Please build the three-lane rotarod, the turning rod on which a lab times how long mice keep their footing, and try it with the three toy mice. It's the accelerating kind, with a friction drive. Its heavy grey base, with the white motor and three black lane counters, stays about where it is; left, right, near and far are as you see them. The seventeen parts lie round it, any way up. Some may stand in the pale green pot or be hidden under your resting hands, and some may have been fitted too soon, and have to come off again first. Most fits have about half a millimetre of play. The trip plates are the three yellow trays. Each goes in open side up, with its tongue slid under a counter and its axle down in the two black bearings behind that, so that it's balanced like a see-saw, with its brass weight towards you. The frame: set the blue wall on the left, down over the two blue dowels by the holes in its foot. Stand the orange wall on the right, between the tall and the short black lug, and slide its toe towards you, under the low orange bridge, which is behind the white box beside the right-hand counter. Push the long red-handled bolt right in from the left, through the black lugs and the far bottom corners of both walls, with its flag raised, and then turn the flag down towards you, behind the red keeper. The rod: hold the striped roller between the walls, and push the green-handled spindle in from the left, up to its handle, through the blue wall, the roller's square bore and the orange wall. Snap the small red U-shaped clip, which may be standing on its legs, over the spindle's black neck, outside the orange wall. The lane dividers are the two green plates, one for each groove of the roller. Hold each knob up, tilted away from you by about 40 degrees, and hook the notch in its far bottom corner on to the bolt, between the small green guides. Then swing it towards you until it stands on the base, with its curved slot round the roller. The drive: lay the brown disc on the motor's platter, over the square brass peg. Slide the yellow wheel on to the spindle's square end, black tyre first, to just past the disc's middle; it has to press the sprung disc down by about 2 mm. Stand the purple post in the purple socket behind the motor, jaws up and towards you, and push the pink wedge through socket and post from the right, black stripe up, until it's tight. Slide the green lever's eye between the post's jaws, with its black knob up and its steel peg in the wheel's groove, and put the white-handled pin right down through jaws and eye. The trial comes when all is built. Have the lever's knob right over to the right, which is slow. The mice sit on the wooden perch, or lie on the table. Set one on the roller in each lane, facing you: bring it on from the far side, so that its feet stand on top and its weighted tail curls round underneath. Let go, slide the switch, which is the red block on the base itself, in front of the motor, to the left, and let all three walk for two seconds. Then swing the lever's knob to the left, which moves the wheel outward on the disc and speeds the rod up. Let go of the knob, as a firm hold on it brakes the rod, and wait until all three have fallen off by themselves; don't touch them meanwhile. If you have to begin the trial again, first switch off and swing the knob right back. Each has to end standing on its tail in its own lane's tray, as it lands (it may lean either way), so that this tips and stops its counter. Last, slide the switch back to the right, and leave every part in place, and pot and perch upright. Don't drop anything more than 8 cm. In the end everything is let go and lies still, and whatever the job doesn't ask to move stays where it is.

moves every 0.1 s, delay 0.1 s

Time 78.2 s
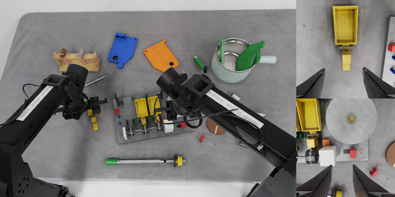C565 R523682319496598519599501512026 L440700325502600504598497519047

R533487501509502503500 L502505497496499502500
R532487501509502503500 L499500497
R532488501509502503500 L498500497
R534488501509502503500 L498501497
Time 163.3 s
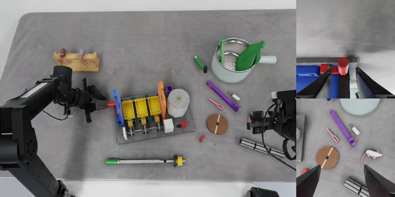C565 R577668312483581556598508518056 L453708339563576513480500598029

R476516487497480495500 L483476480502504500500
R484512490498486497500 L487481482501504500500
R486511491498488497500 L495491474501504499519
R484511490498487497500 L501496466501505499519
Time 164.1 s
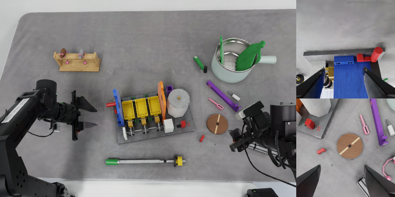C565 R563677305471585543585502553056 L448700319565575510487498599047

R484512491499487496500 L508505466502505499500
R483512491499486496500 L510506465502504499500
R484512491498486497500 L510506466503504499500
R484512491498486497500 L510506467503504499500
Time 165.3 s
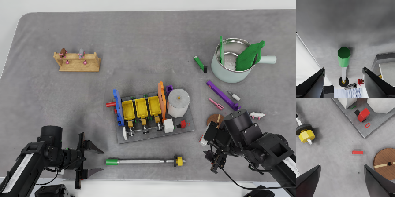C565 R543690296465591521545496589056 L455707284568573506498494600047

R476517486498480495500
R477516487498481495500
R481514489498484496500
R485511491499487497500
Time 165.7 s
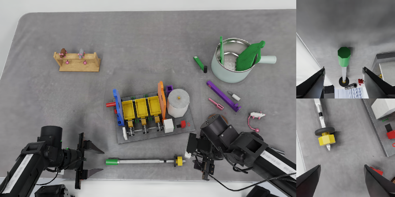C565 R533696291467594510522497598056 L455706284568573506498494600047

R491505495500492498500
R492504496500493499500
R493504496499493498500
R493505495499493498500
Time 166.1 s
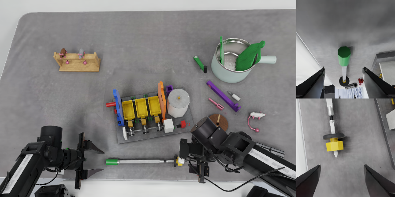C565 R529699289469595506511497599056 L455706284568573506498493600047

R493504495499493499500
R494504496499494499500
R494504496499494499500
R494504495499494499500
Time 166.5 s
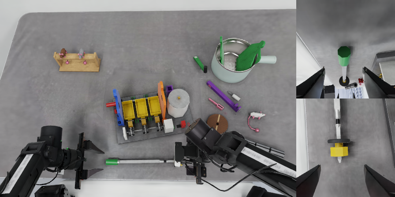C565 R527700288470595503504498600056 L456706284568573506498493600047

R495503496499495499500
R497501497
R499500498
hold
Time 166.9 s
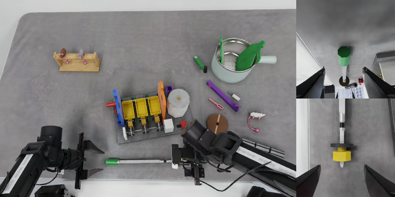C565 R525701287471596502500498600056 L456706284568573506498493600047

hold
R498509499499499500488 L506507501500500500486
R496516499499500500488 L511511501500501500486
R496515498499500500492 L509511503500499500492
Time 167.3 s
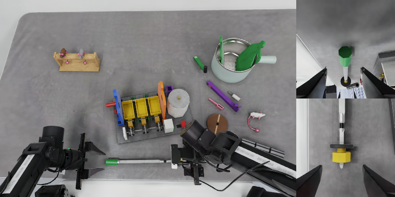C565 R525703287471596502499498600049 L457707284568573505500493600039

R496512498 L507510504
R496512499 L507510503
R497512499 L506509503
R499507499 L503506503
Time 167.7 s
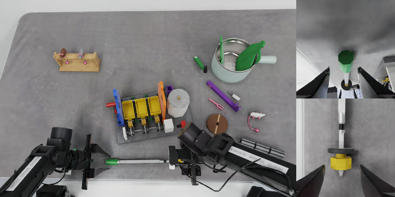C565 R523708287471596502498498600044 L461711284569572505500493600034

R499506499 L502506502
R499507499 L503507502
R499507498 L503506502
R499506498 L502505502
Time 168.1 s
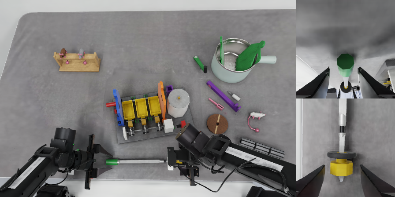C565 R522710287470596502498498600044 L462712284569573505500493600034

R500506499 L502506502
R500506499 L501505501
R500505498 L501504502
R501504498 L500503501
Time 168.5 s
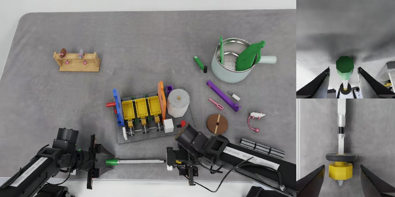C565 R522711288470595502498498600044 L463714284569573505500493600034

R502503499 L499503501
R502502499499500499460 L499502501499499501466
R501502498499500499460 L499502501499499501466
R501502498499500500470 L499502501500499501480
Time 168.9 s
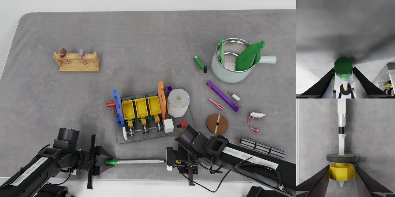C565 R522712288470596502499498600030 L463714284569573505499494600020

R501501499499500500473 L499502501500499501481
R501501499499500500473 L499502501500499501481
R501501498499500500473
R500501498
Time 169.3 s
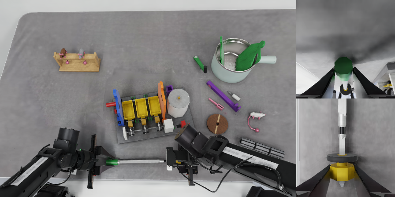C565 R522712288470596502499498600029 L463714285569573505499493600020

R500501498
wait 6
R501500499
R502499500
R503498499
R504498499
R506499499
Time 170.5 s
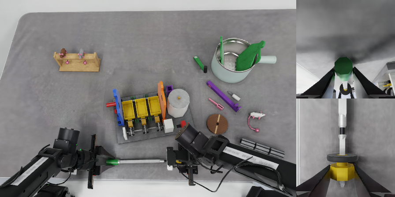C565 R522712287470595501499499600029 L464714285569572505499493600020

R508499500
R510499501 L498501500
R512499501 L498501500
R512499501 L498501500
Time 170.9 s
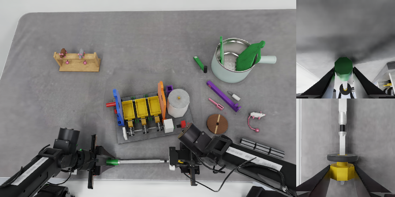C565 R524711287469595500499499600029 L464714285569572505500493600020

R509499501 L498501500
R508499502
R509499501
R509499501
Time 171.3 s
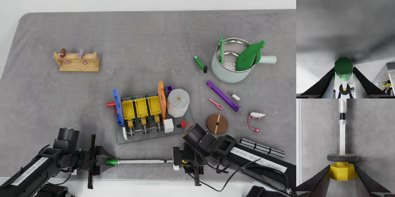C565 R527711287470595500499500600029 L464714285569572506499493600020

R509499501
R509498501
R508498501
R508498501
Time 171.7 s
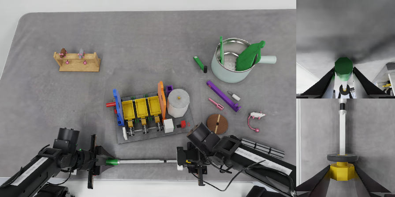C565 R529711287470595500499499600029 L463714285569572506499493600020

R508498501
R507499501
R507498501
R508498502
